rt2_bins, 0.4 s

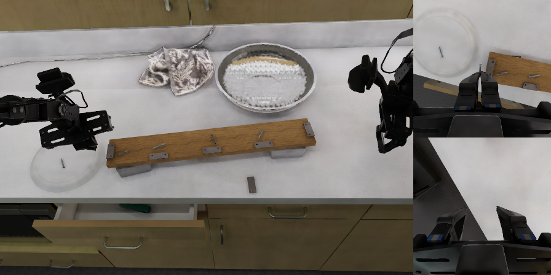R 378 -438 133, -1 0 -100, 87 -49 -1, 62. L 489 238 109, 34 -2 -94, 15 -99 7, 2. Camera -6 -18 715, 61 -3 -79, -13 -99 -6

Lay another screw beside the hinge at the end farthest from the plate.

0 128 129 128 128 128 128 8 126 90 128 131 126 106 255
